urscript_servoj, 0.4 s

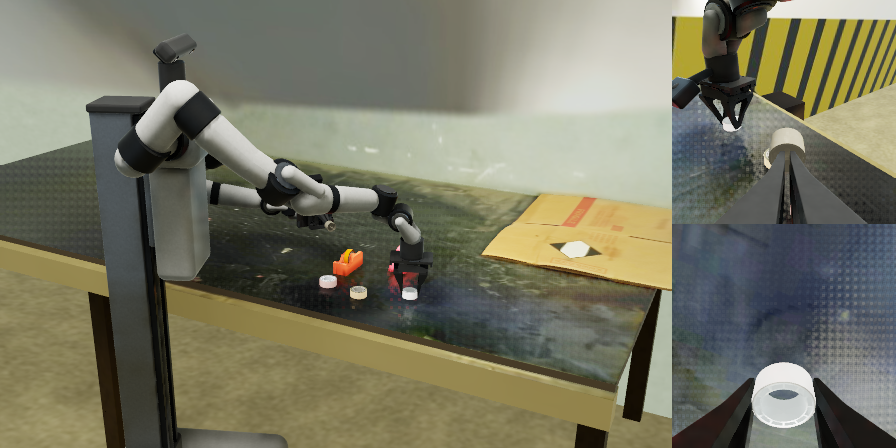R joints -44 -9 -51 -50 -39 42 -73, 534 38 33, 0 1 -100, 100 0 0, 35. L joints 52 41 33 -133 41 -9 -67, 310 194 140, 51 -86 0, -86 -51 0, 3. Camera 552 -1685 830, -11 93 -34, 99 12 0
servoj([-0.7628, -0.1540, -0.8960, -0.8730, -0.6837, 0.7343, -1.2722]) # right
rq_move(155) # right
servoj([0.9015, 0.7075, 0.5786, -2.3135, 0.7191, -0.1629, -1.1697]) # left
rq_move(246) # left

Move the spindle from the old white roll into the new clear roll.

servoj([-0.7471, -0.1922, -0.8610, -0.8037, -0.7223, 0.7035, -1.2466]) # right
rq_move(255) # right
servoj([0.8952, 0.6654, 0.5817, -2.3180, 0.6981, -0.1431, -1.1955]) # left
rq_move(255) # left
